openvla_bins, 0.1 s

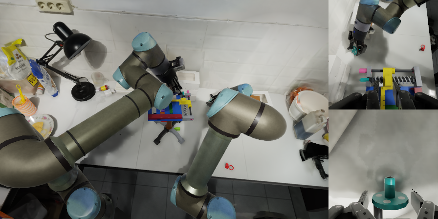R 310 -60 1285, -36 13 92, -73 57 -36, 72. L 68 -88 886, 47 45 76, 4 85 -53, 25. Camera 1053, 2 -56 -83

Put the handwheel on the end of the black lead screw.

128 128 128 128 128 128 209 128 128 128 128 128 128 75
